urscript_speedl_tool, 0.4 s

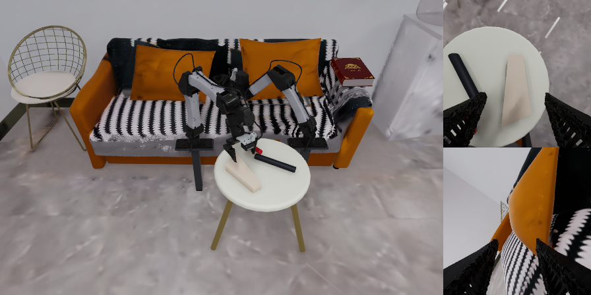R -44 902 1565, -83 0 56, 32 82 48, 62. L 84 880 887, 26 88 -40, -86 1 -52, 94. Camera 1459, -1 68 73, 100 1 0

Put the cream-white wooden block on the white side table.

halt
